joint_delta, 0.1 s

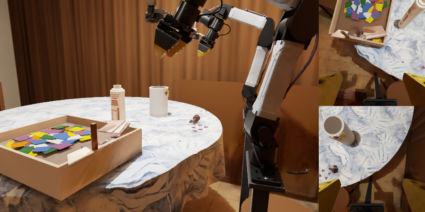R joints -12 77 98 -84 -6 -10, 275 -349 314, 47 1 -88, 0 -100 0, 94. L joints 12 76 99 -84 7 11, 272 351 324, 50 0 -87, 0 -100 0, 94. Camera 87 989 326, 30 -93 -22, -95 -30 0

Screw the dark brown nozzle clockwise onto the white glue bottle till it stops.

R508499494502503499460
